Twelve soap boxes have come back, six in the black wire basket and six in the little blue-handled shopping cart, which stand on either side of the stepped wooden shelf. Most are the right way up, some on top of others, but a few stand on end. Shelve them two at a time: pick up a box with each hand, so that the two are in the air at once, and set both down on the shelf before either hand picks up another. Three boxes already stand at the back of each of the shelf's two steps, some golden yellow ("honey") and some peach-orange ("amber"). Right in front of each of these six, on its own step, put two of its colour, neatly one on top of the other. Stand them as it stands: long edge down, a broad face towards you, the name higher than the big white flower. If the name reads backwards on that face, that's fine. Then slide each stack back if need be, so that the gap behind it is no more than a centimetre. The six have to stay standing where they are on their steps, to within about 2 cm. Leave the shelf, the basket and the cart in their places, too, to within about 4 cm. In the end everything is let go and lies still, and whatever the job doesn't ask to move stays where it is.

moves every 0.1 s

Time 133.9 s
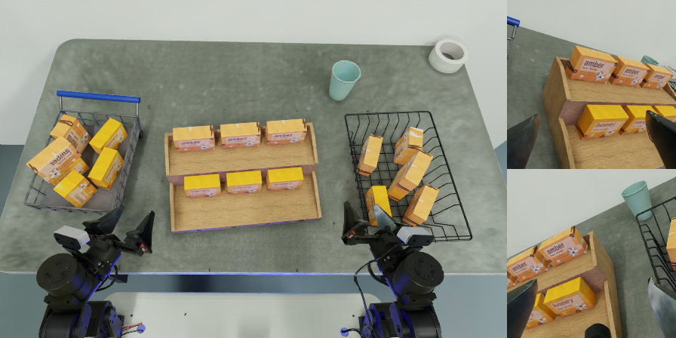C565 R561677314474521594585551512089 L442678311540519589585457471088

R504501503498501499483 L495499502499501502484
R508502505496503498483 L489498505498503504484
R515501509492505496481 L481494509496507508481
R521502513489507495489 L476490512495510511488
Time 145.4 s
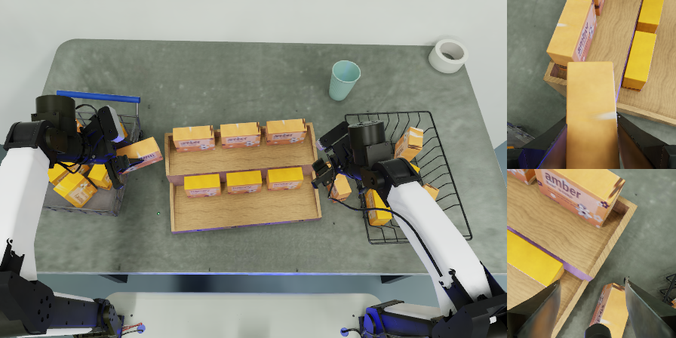C565 R546685346475581553581487557050 L440675341552578534540512409033

R518523500488517496500
R519525500488518495500
R519523500488518496500
R513514501493512497500
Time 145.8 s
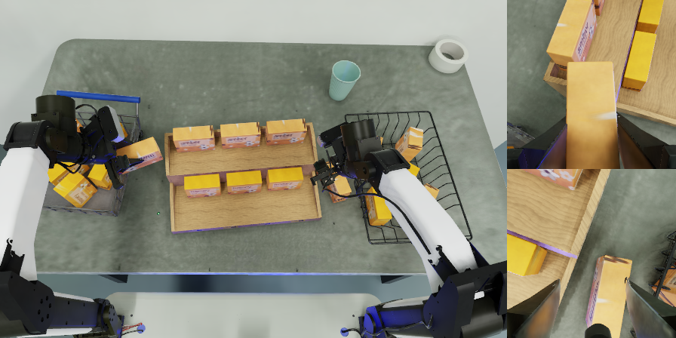C565 R552694345489590543590491542051 L440675341552578534540512409033

R511512500494510497500
R511512501494510497500
R512513500493510497500
R509508501495508498500
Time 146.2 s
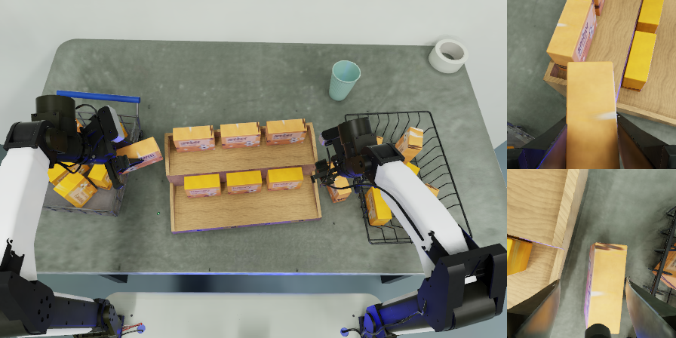C565 R555699345495593536594492534051 L440675341552578534540512409033

R507506501497507498500
R507506501497506498500
R507507500497506497500
R507506500497506497500
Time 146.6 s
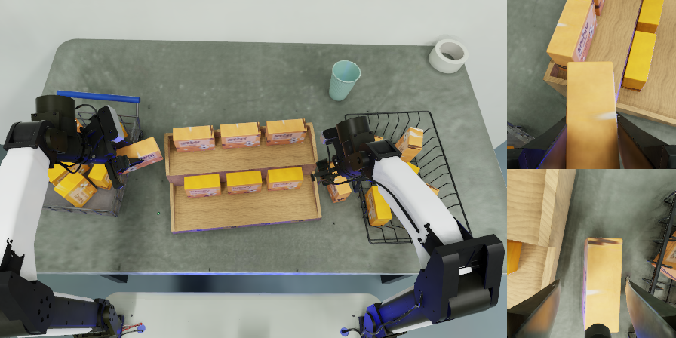C565 R557701345499595532596492528051 L440675341552579534540512409033

R506504501497504498500
R506504501498504498500
R506505500498505498500
R505504500498504498500
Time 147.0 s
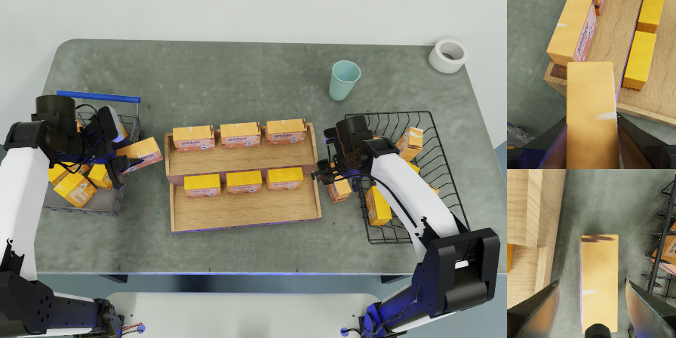C565 R558703345501596529597492525051 L440675341552579534540512409033

R504501500
R503499501
R503499501
R502500501
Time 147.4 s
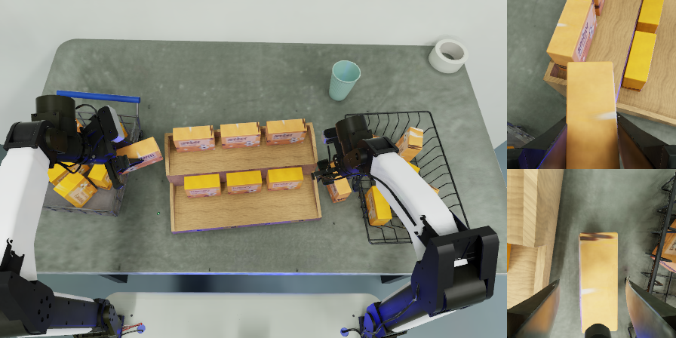C565 R558703345501596528597492524051 L440675341552579534540512409033

R503500501
R502500501
hold
hold
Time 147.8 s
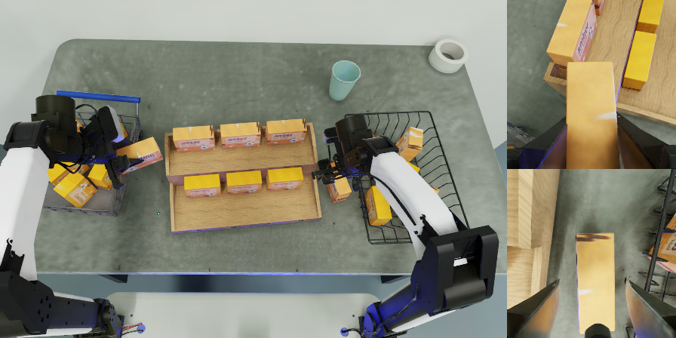C565 R558703345503596528597491523051 L440675341552579534540512409033

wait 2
R500503502501500500500
R500506504502501499500
R500512507503502498500
R500517509503502497500
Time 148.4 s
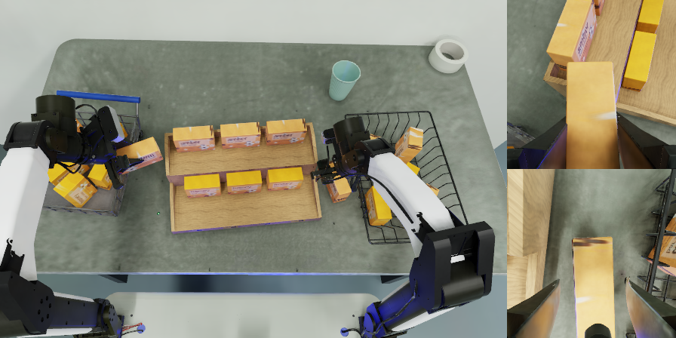C565 R559706347505595530597488521051 L440675341552579534540512409033

R500518508503501497500
R500515507
R500510506
R499508505
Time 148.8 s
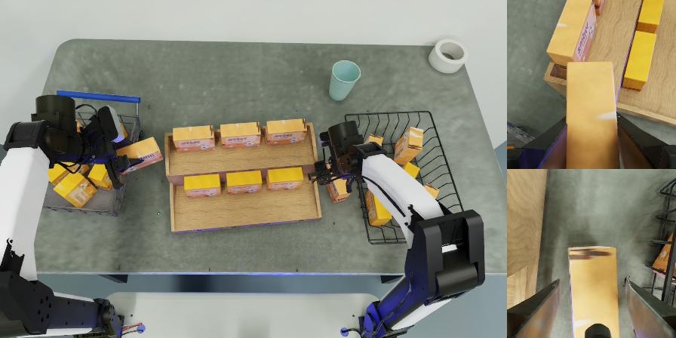C565 R559711349507595532597486520051 L440675341552579534540512409033

R500507503
R500506502
R500503501500500500468
R501502500500500500468
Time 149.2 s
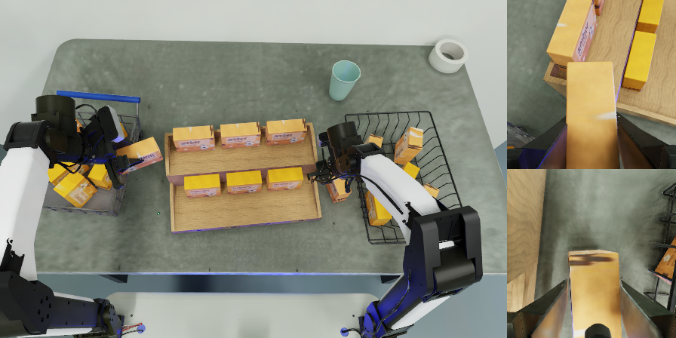C565 R559713350507594532597486520037 L440675341552579534540512409033

R501501500500500500481
R500501500500500500484
R500501500500500500484
R500501500500500500484
R500496500
R500491500
R500481500
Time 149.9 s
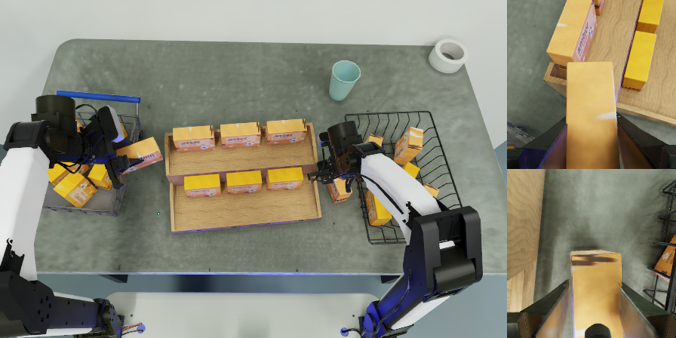C565 R559712349507595531597486520035 L440675341552579534540512409033

R500472501
R500479501
R500491500
R500497499
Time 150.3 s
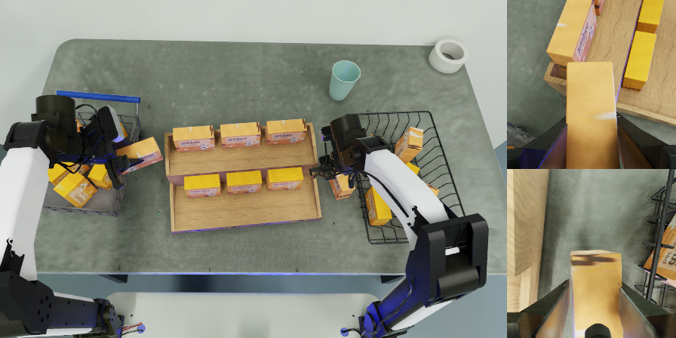C565 R559706349507595531597486520035 L440675341552579534540512409033

R500497501
R500496501
R499496501
R499497501
R500497501
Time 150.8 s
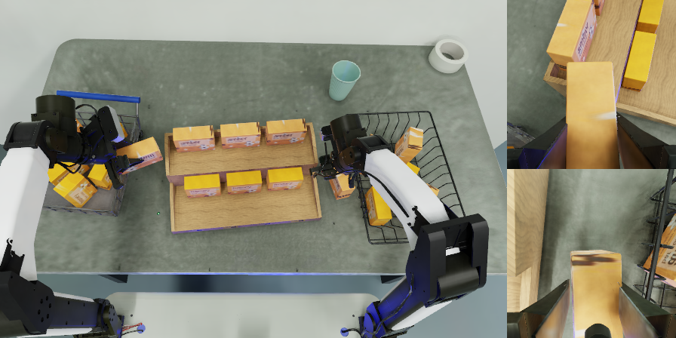C565 R559706349507595531597486520035 L440675341552579534540512409033

R500498501
hold
hold
hold
R498493500501498500490
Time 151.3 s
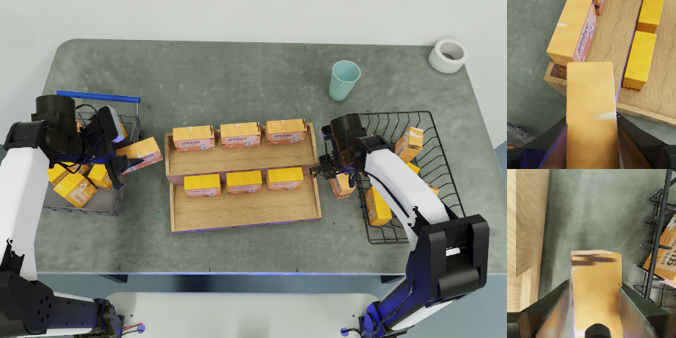C565 R559705350507595532597486520035 L440675341552579534540512409033

R495486500501496500490 L501501500
R492474500501492499490 L502501500500501500490
R490467499500490499490 L503501500501502500490
R492470499499490499490 L502500500
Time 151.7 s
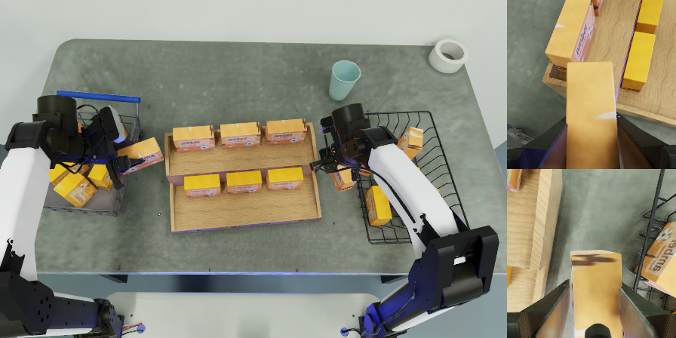C565 R557694351505594535595484527035 L441675341552578533540513409033

R492471498499487500490 L503500500501502501490
R492470497498484499490 L504500500501503501490
R493474497499486500490 L503500500501503501490
R486481496499484499490 L504500501501504501490
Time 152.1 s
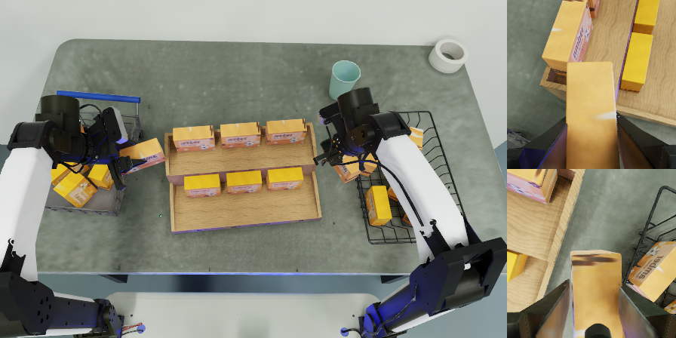C565 R554683351501594535589483542035 L442675341553578533537514408033

R479485496499481499490 L506501500501504501490
R469490497500478499490 L507502500501505501490
R466497496499477499490 L508503500502506501490
R462502496499477499490 L509503500502507502490
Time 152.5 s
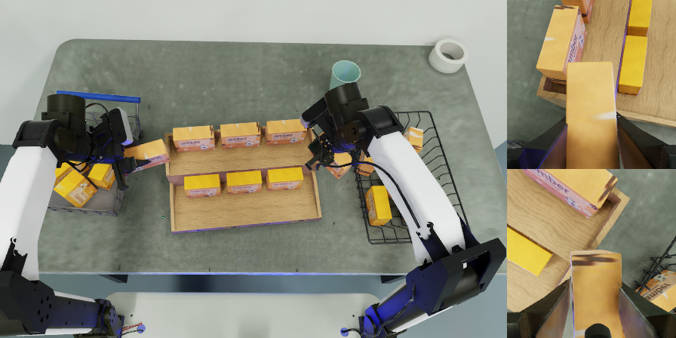C565 R544679350493593535575481564035 L445675341554578531531516406033

R461503496499477500490 L510503500502507502490
R460504497500477500490 L509503501502506502490
R459505497500478499490 L508502501502506501490
R458505498500478499490 L507501501502506501490
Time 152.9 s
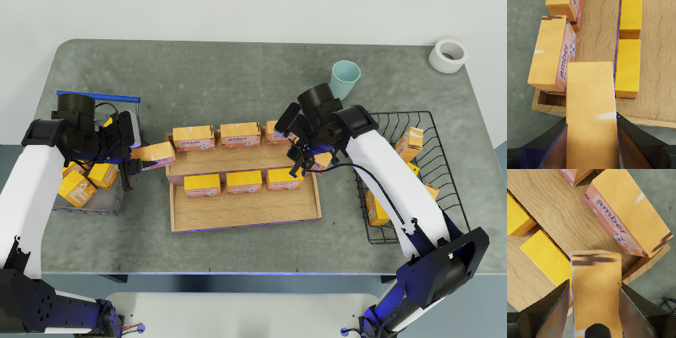C565 R529679349486594532554480582035 L449676341554579529523519405033

R458506497500478500490 L508501501502506501490
R474505498500485500490 L505501501501504501490
R473505498500485500490 L504502501501503501490
R467504500500482500490 L505502501501504501490
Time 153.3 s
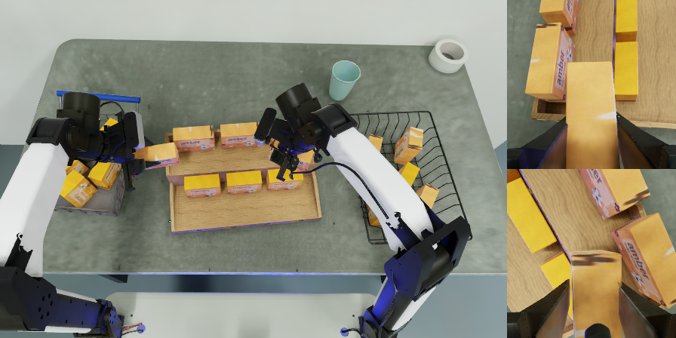C565 R518680348480593530535478591035 L451676341555579527518521404033

R473505498499486501490 L504501501501503501490
R473506497499485500490 L503501500501503501490
R469506500500483499490 L503501500501503501490
R473506498499486500490 L503501501
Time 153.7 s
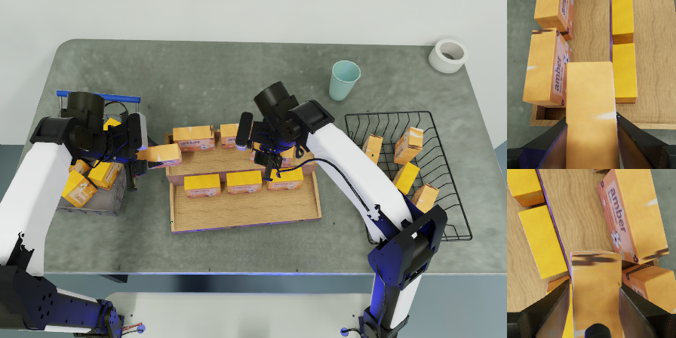C565 R507681349476593526517477596035 L452676341555579526515522404033

R477506498498487500490 L503501501
R478505501499487500490 L502502501500502500490
R475507500499486500490 L502502501
R482506498498490500490 L502501501
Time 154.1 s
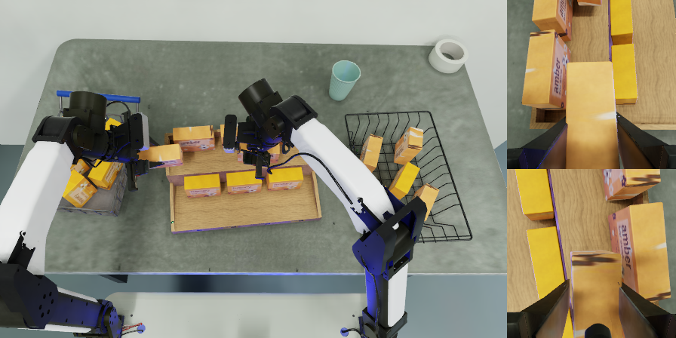C565 R500682350473593523503477597035 L453676341555579526513522403033

R486505499498492500490 L502500500500502500490
R488505500498493500490 L502500500
R487506500498493501490 L502501500
R488506499498493501490 L502502499
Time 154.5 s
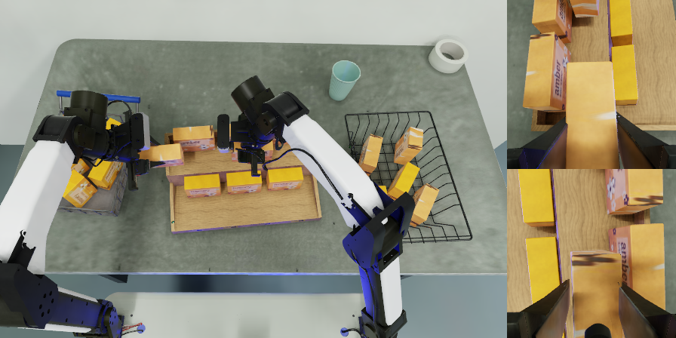C565 R496683351472594521497477597035 L453676341555579526512523403033

R489505499498494501490 L502502499
R489505498498494500490 L502501500500501500490
R489505498498494500490
R491506498498495500490
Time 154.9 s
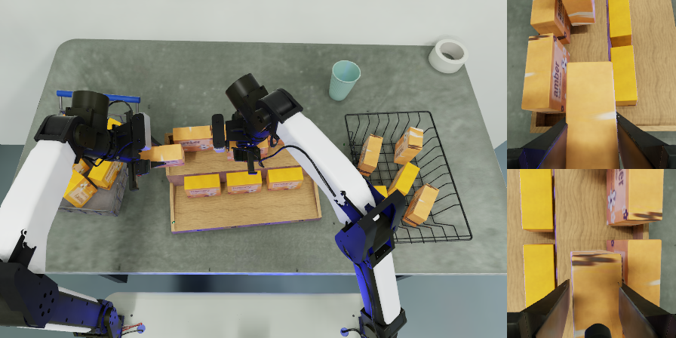C565 R494683352471594520491476597035 L453676341556579525511523403033

R494505498498496501490
R496505497498498501490
R496504497
R496504497
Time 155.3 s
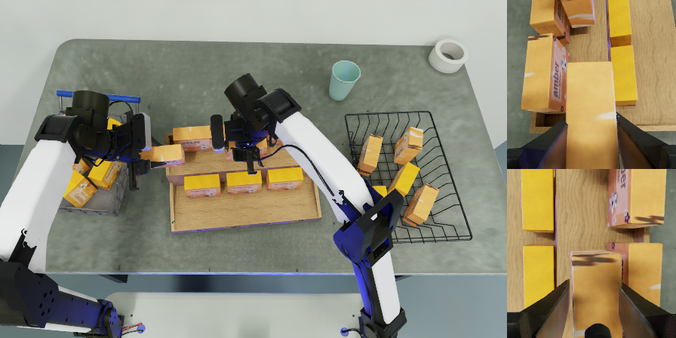C565 R493683352471594520490477597035 L454677341556579525511523403033

R496504498
R497504498
R498503499
hold
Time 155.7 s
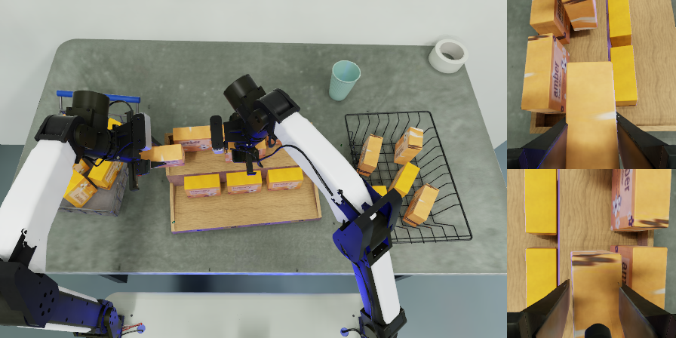C565 R492684351470594518489478597035 L454677341556579525511523403033

hold
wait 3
R499504502503501501490
R497508504507502502490
R497506506508503502490
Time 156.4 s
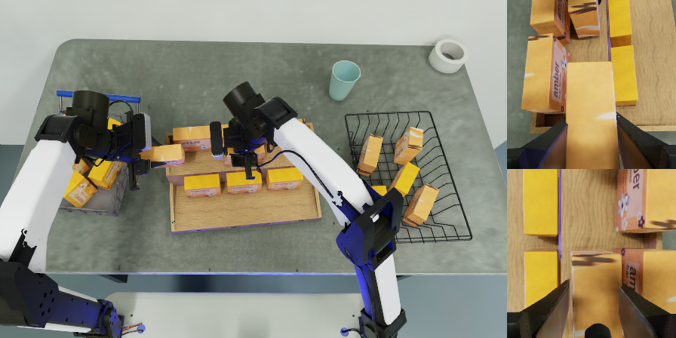C565 R492688351469593520489475596035 L454677341556579525511523403033

R497501509508503502490
R499501508506503501490
R501501506504502501490
R501500504503502501490
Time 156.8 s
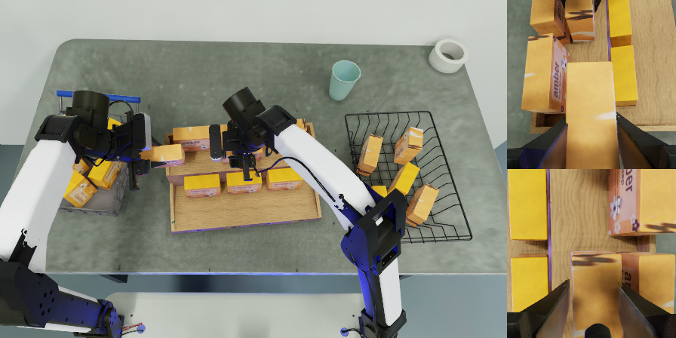C565 R491689352468591526491470595035 L454677341556579525511523403033

R501501504
R501501504502501500514
R501500503501501499511
R502501502501501499508
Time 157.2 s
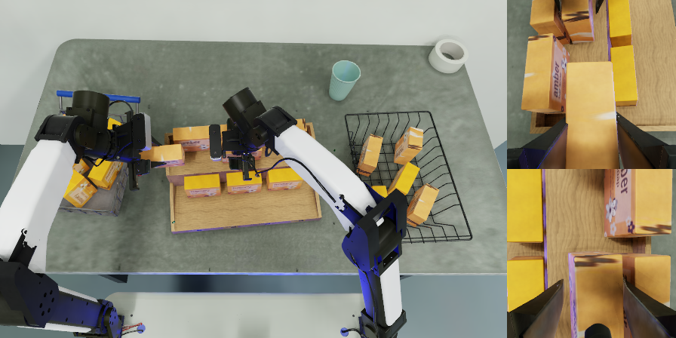C565 R490689353467590527492468595045 L454677341556579525511523403033

R503501501
R503501500
R503500499
R503493499 L506501502
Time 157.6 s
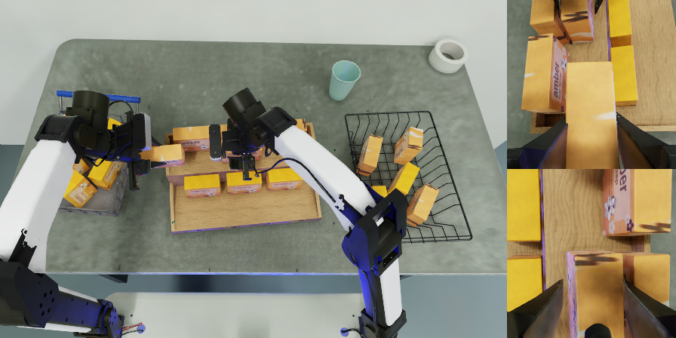C565 R491689353468591528492468594045 L454677341556579525511523403033

R502485500 L512502504
R506480501500505501500 L522503510
R510483501499510502500 L529504515500499501490
R509491501499509502500 L519503511
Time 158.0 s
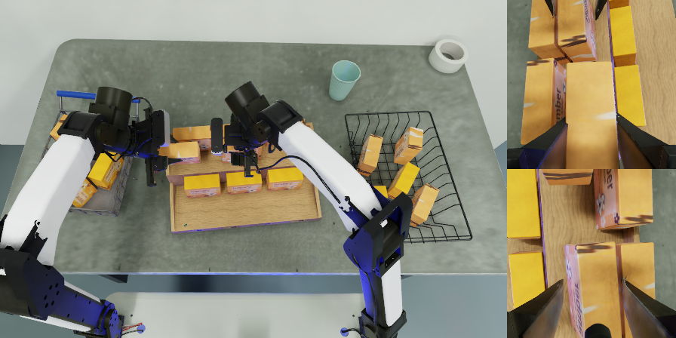C565 R493684353469590529498469595045 L463678344557579523509523403033

R518493503500512504500 L513507511
R529497503501517505500 L514511513
R536496506502520506516 L513513512
R536495506502520507516 L505510509
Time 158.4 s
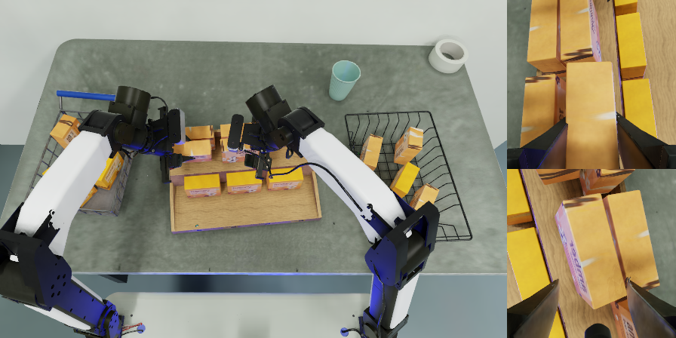C565 R504683353471589535518469593056 L469682347557579524509522403033

R525496506502514505509 L499507506
R526497506502514505500 L498504503
R531498505502515505500 L498502502
R529496505502514505500 L498501502
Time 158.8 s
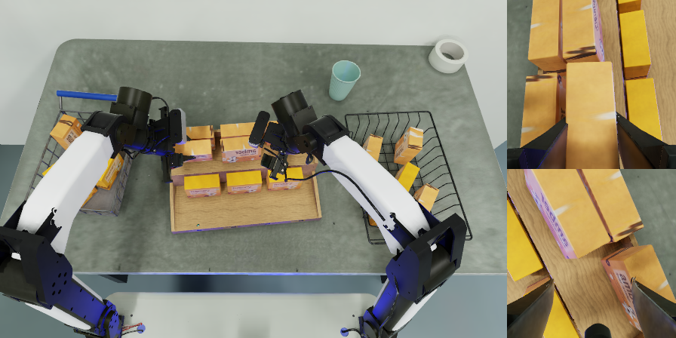C565 R516683354474588540537470588061 L469683348557579524510523403033

R529496505502514505500 L498501502
R533498505501515505500 L498502502
R530498505502514505500 L499501502
R529498505502514505500
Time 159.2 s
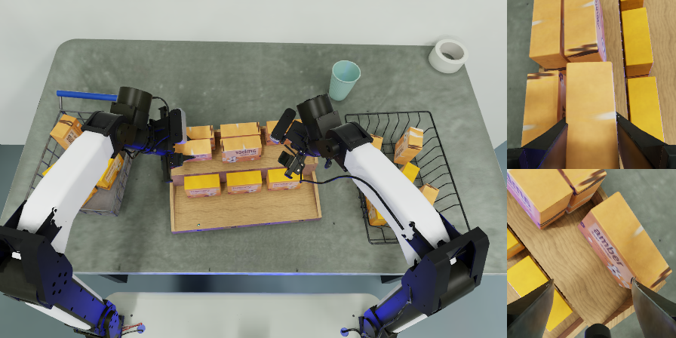C565 R528684354477586545553472580061 L469683348556579525510523403033

R533498505502515505500
R531497505502514505500
R530498505502514505500
R533499505502515505500
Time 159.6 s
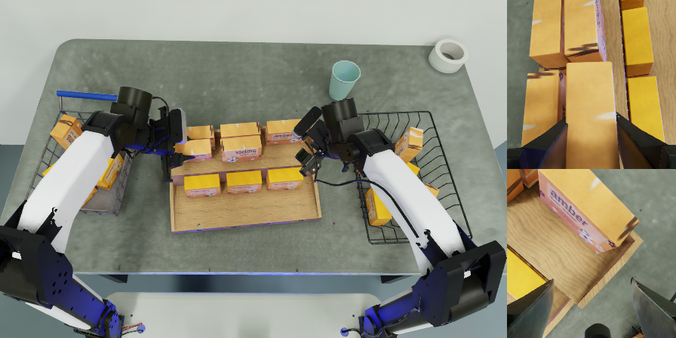C565 R541685355482585549568474569061 L469683348556579525510523403033

R530498504502514505500
R530498504502514505500
R533499505502515505500
R530499505502513505500
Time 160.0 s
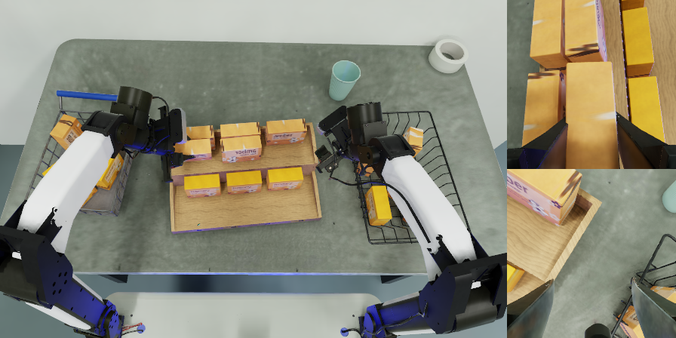C565 R554686356488584552581477554061 L469683348556579525510523403033

R529499505502513505500
R532500505502514506500
R530499504502513505500
R530499504502513505500
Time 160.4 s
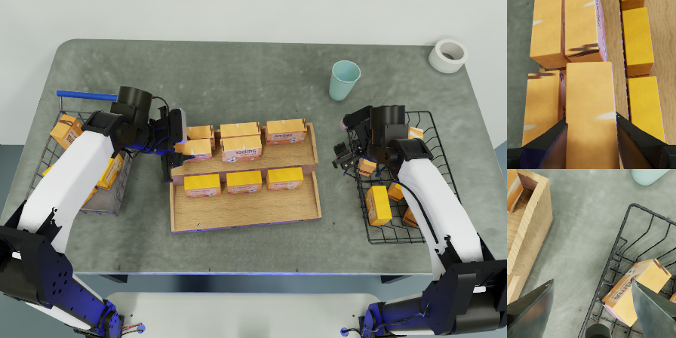C565 R566687356493584554590482540061 L469683348556579525510523403033

R533500505503515505500
R530500505502513504500
R530500505502513504500
R534501505502515505500
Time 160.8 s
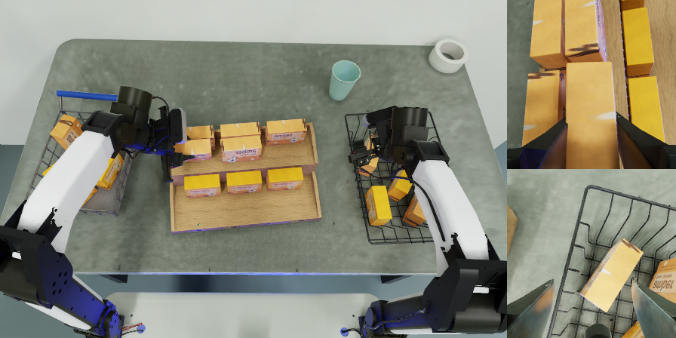C565 R578688357499583555596486522061 L469683348556579525510523403033

R531501505502513504500
R530503505502513504500
R533503506502515505500
R530503505502513504500
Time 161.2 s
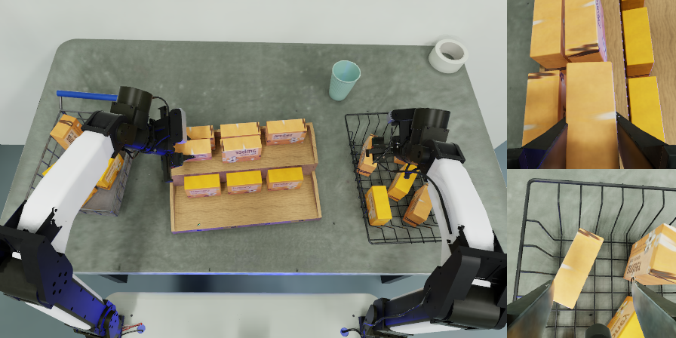C565 R591690358505583555599491504061 L469683348556579525510523403033

R529501505502513504500
R529500507503512504500
R528500506502512503500
R518499505502508502500
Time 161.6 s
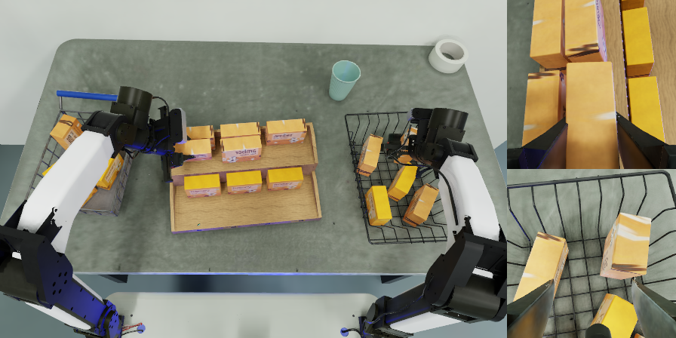C565 R601692359510584554599495489061 L469683348556579525510523403033

R515498505502506502500
R515499504502506501500
R514499504502506501500
R512498504502505501500
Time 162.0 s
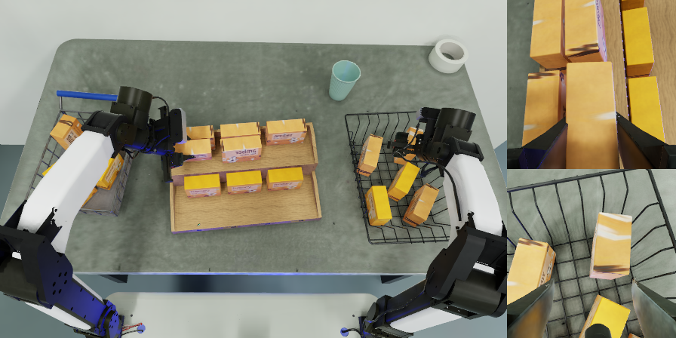C565 R605693359512584553598497483061 L469683348556579525510523403033

R511498504502505501500
R508497504502503500500
R508497504502503500500
R510497504502503500500
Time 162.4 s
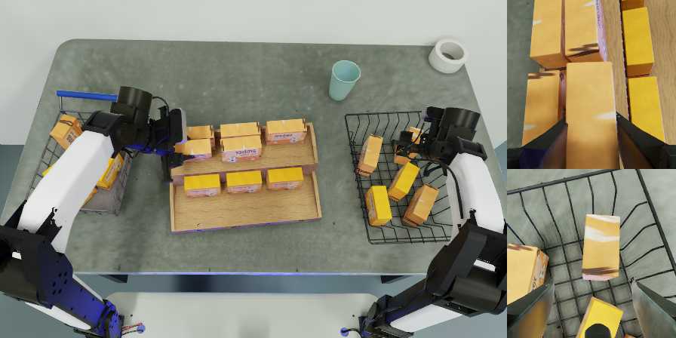C565 R608693359513584553598498479061 L469683348556579525510523403033

R511498504502504500500
R507498504502503500500
R504497504
R503496503
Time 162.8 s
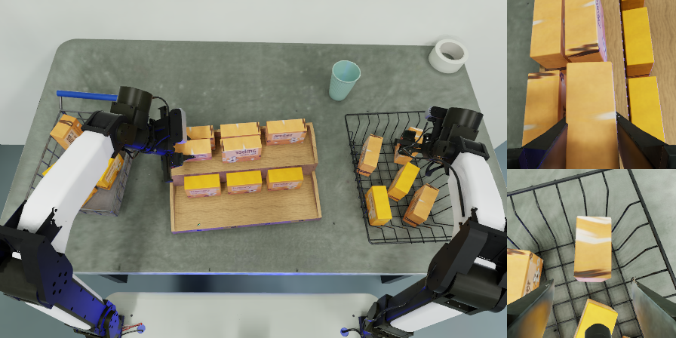C565 R609693359514584553597499476061 L469683348556579525510523403033

R503497503
R503497503
R503497503
R502498502
R502498501
